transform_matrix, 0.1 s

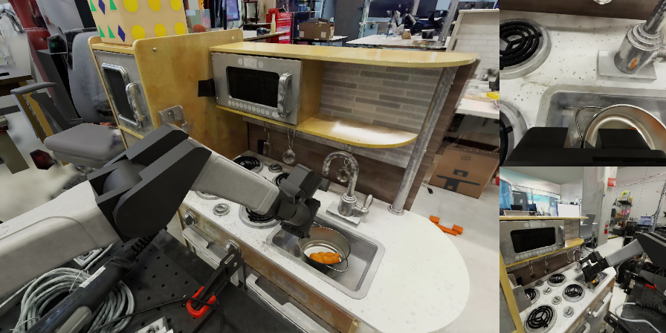R 623 -107 59, 68 2 -73, 6 -100 3, 5. Camera 202 -311 575, 62 57 -54, 66 -75 -4
matrix: 0.730 0.060 0.681 0.623 0.065 -0.998 0.018 -0.107 0.681 0.032 -0.732 0.059; gripper: 0.005

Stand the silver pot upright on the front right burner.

matrix: 0.739 -0.078 0.669 0.631 -0.033 -0.996 -0.079 -0.111 0.673 0.036 -0.739 0.060; gripper: 0.000
